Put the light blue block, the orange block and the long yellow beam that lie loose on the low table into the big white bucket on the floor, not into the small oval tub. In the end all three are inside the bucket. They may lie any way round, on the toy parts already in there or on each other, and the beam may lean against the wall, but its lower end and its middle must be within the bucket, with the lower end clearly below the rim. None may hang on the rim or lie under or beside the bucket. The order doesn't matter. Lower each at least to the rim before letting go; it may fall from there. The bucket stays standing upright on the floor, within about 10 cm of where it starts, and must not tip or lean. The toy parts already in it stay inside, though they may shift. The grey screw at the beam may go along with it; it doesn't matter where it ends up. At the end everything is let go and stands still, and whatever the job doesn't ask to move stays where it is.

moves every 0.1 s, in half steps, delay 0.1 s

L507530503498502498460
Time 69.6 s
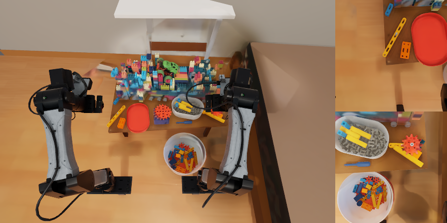C560 R557658352499588547600500503098 L421657350499587549600501500098

L513558506498504498460
L513560504496504499468
L518562500496508499486
L519564504498508498494
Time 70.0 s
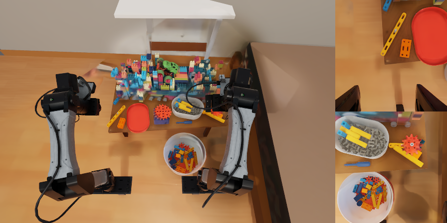C560 R557658352499588547600500503098 L421666351500588547600501499049

L521578504495510497500
L519556502497508496500
L521556502497510496500
L524560506499512496500
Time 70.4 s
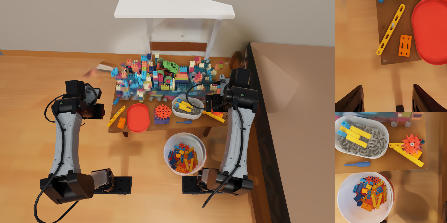C560 R557658352499588547600500503098 L423677352501590544600500497046

L529578504495514495500
L527558501495512495500
L527556503497512495500
L527566511497514495500
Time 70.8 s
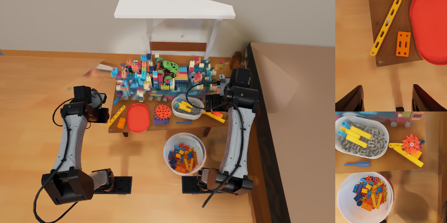C560 R557658352499588547600500503098 L425689353503590543600500494046

L530584508493516493500
L527564503493514493500
L527566503493512495500
L528564509497512495500
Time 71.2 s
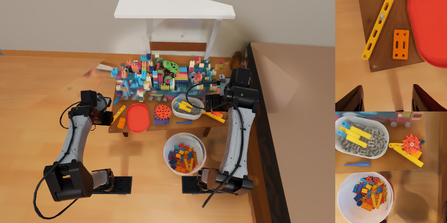C560 R557658352499588547600500503098 L427699355506591541599499490046

L528570507493512495500
L525564501491512494500
L523542502495510495500
L521534502497508495500
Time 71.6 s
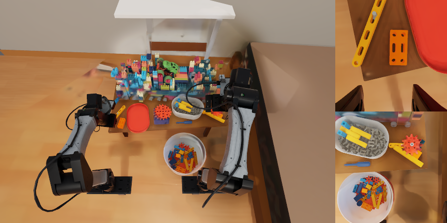C560 R557658352499588547600500503098 L428709356507592538599498487046

L521532504499508496500
L521534502499506496500
L520532500497506495500
L518528498497504495500
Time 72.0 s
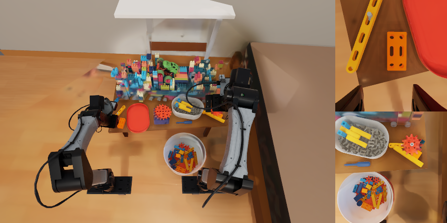C560 R557658352499588547600500503098 L429712357508592539599498485046

L516526501497504496500
L518526500497504496500
L516526501497504496500
L514522497497502495500
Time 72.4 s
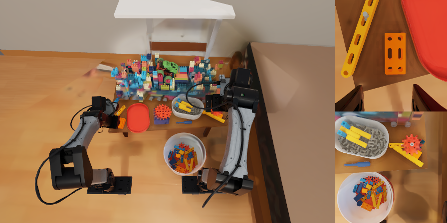C560 R557658352499588547600500503098 L430715358508592539599498484046

L513516495
L514510497
L512510498
L512508498
L514508497
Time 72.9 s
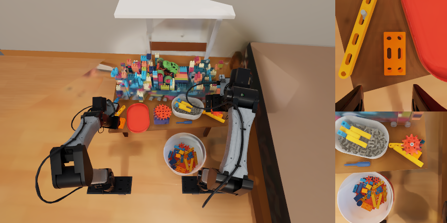C560 R557658352499588547600500503098 L430716358509592539599498484046

L512508498
L510506498
L504502499
hold
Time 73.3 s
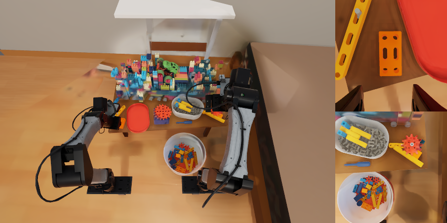C560 R557658352499588547600500503098 L432717358511592538599495484046

hold
hold
hold
L504518507
L507536515
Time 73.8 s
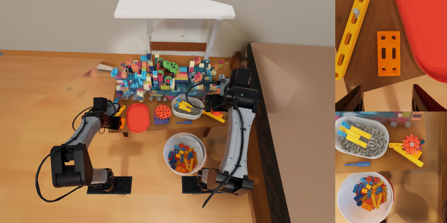C560 R557658352499588547600500503098 L432717358511592538598495483046

L507550513
L505548507
L501530504
L501524504
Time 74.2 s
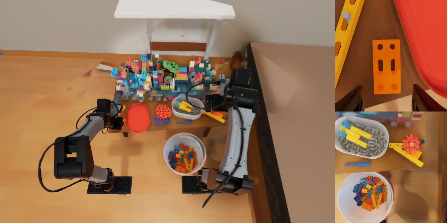C560 R557658352499588547600500503098 L434725361512592538598494483046

L499522506
L499524504
L498522500
L498520502
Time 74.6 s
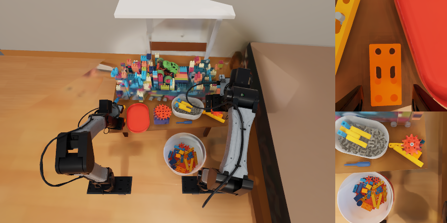C560 R557658352499588547600500503098 L434728362512592538598494483046

L498520502
L498514500
L496514501
L496514503
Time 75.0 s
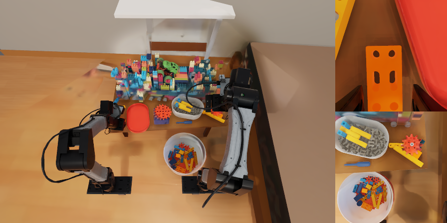C560 R557658352499588547600500503098 L434731363512592538598494483046

L496512501
L495508497
L496502499
L496502501
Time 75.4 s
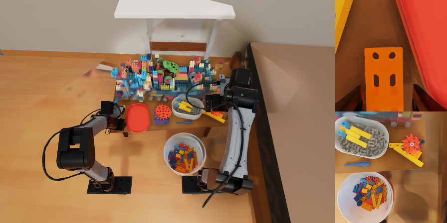C560 R557658352499588547600500503098 L434732363512592538598494483046

L496502501
L496502501
L496502501
L496502499
L496502499
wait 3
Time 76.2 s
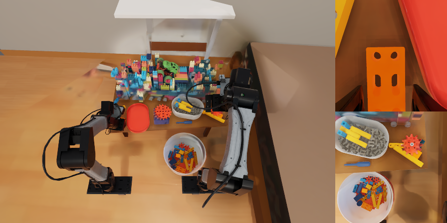C560 R557658352499588547600500503098 L434732363511592538598495483046

hold
L500500500500500500473
L500500500500500500473
L500500500500500500488
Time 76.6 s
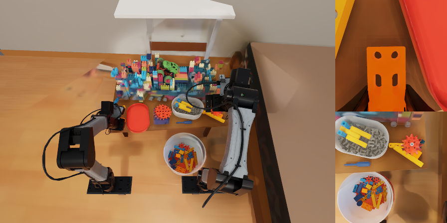C560 R557658352499588547600500503098 L434732363511592538599495483031

L500498500500500500490
L500498500500500500490
L500498500500500500490
L500470510504500499490
L500442518508500500490
L507406517508500500490
L513374524513502502490
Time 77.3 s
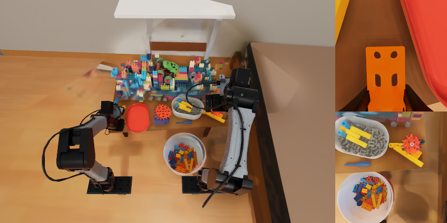C560 R557658352499588547600500503098 L434730360511594533598494484030

L537382523516502501490
L558408513516502501490
L570436492508500500490
L544452497506496501490
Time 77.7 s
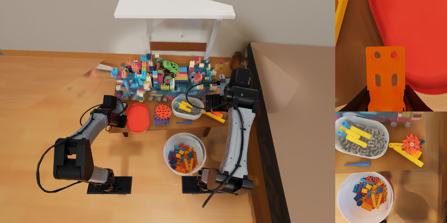C560 R557658352499588547600500503098 L444718358512594533598495479030

L545456501508494500490
L555464497508494500490
L573468488506496499490
L552468496508494498490
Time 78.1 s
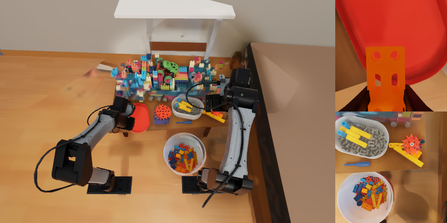C560 R557658352499588547600500503098 L452717355511594532597496477030

L550476494506492499490
L555482491504492501490
L570488484502494502490
L551488492504492501490
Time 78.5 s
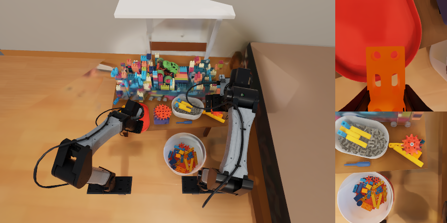C560 R557658352499588547600500503098 L462718351511595531597497476030

L552492496504492499490
L560494496504492499490
L576500491502494500490
L558492503504494499490
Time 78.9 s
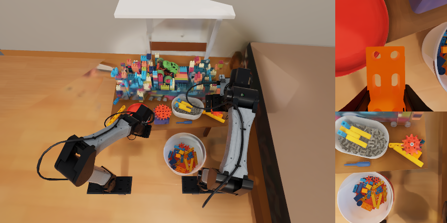C560 R557658352499588547600500503098 L472720346509596528597498475030

L558492505506492499490
L566496503506494499490
L580506494505496497490
L559500501505494497490
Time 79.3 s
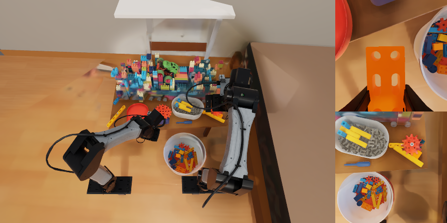C560 R557658352499588547600500503098 L482724342507596526597500474030

L557502501505494497490
L567504501505494497490
L582514494504496497490
L561506500504496497490
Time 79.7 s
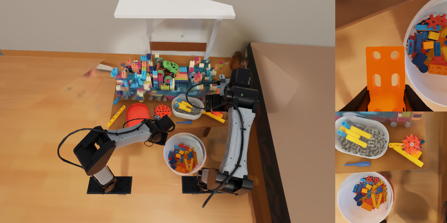C560 R557658352499588547600500503098 L491728339506597525596501474030

L560508502505494497490
L565514501505496497490
L580524494
L559516499
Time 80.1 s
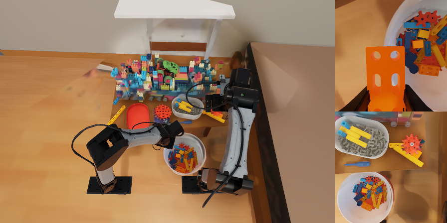C560 R557658352499588547600500503098 L501733335505597524596501473030

L555520501504496497490
L562526504504496497490
L573538498
L555526497
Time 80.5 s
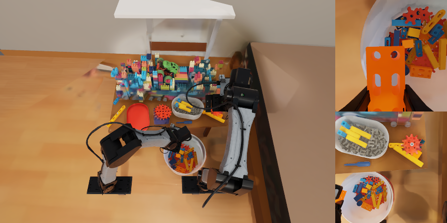C560 R557658352499588547600500503098 L509740333504597523596502473030

L549530501502498498490
L552538504
L559554501
L540540498
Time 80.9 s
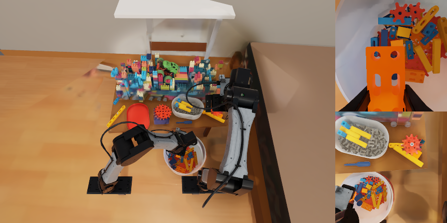C560 R557658352499588547600500503098 L517750330504597522596502472030

L531536504502498498490
L531532512
L531536512
L522534506
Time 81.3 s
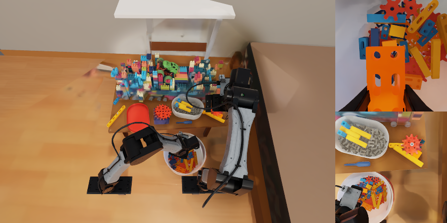C560 R557658352499588547600500503098 L519757329504598522596502473030

L522526506
L522518508
L520514510
L520510510
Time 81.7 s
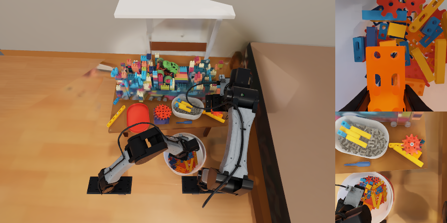C560 R557658352499588547600500503098 L519763329503598521596503473030

L520510510
L520510510
L518510511
L518506511
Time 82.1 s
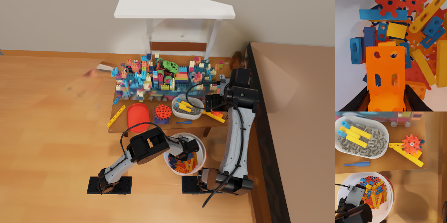C560 R557658352499588547600500503098 L519766329504598522596503473030

L518500511
L518496511
L518494511504500497525
L518494511504500497525
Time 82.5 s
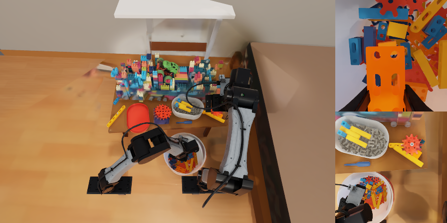C560 R557658352499588547600500503098 L519767329503598521596503473038

L518494511504500497515
L512496508
L505498505
hold
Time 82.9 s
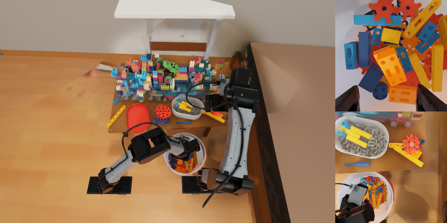C560 R557658352499588547600500503098 L522767330505597523596501473053

hold
hold
hold
hold
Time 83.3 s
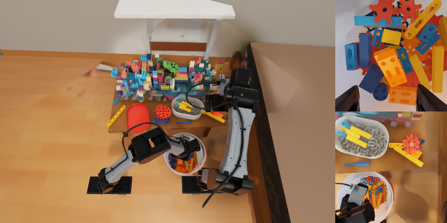C560 R557658352499588547600500503098 L522767330505597523596502473053

L497466505500500500494
L492434510502500500494
L482394522507502495500
L479358539515504485500
L450356549517504484500
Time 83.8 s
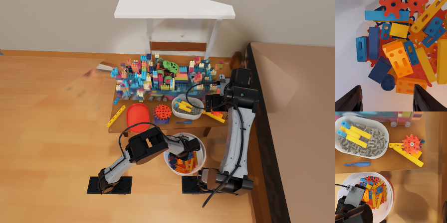C560 R557658352499588547600500503098 L520756330504597524596503472048

L417378555518504490500
L393404558518504497500
L387416555516508497500
L398428551516510497500
